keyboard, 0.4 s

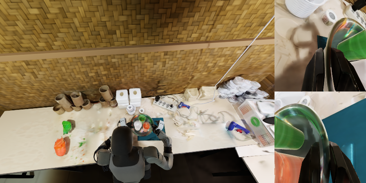R 131 990 387, -31 57 76, 80 58 -11, 10. L -64 983 409, 42 50 76, 82 -57 -7, 9. Camera 1088, -1 79 62, 100 1 0

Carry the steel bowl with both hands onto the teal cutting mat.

R> d21 f1 s5 e3 x10 L> d22 f1 w6 e3 x9
